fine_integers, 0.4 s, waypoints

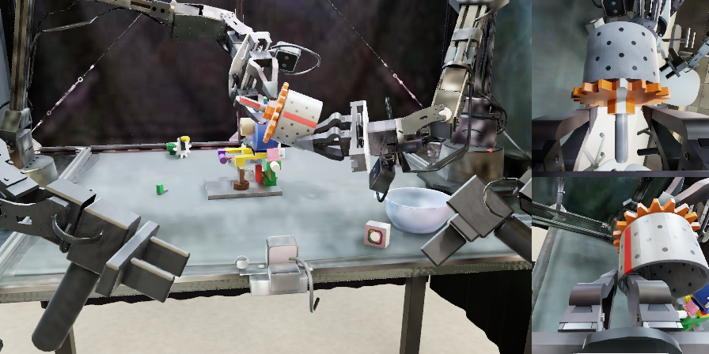R -210 -63 174, 33 92 -19, 90 -25 37, 4. L -155 0 219, -75 -30 -59, -55 -21 81, 48. Camera -1022 106 369, 95 -11 -30, -12 -99 0
-21026,-6252,17367,-14466,-15060,-15731,362,-15515,-6,21874,18861,-12909,-6466,4789

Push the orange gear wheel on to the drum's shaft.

-21021,-6255,17359,-14472,-15059,-15729,0,-15503,-26,21934,18866,-12919,-6458,0
